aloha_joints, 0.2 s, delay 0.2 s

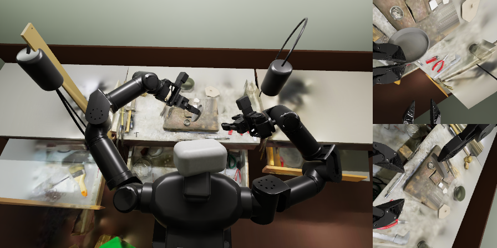R joints -55 -62 27 -126 -142 72 -61, 415 -156 240, 53 38 -76, 59 -81 1, 58. L joints 66 144 74 -83 139 60 -1, 467 -8 221, 1 -69 -73, -58 -59 55, 4. Camera -132 16 1151, 50 3 -87, 5 -100 -1
[1.156, 2.507, 1.284, -1.442, 2.418, 1.041, -0.022, 0.04, -0.967, -1.080, 0.467, -2.198, -2.471, 1.263, -1.064, 0.63]

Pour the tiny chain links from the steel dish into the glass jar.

[1.122, 2.549, 1.269, -1.435, 2.464, 1.050, 0.045, 0.00, -0.967, -1.080, 0.467, -2.198, -2.471, 1.263, -1.064, 0.64]
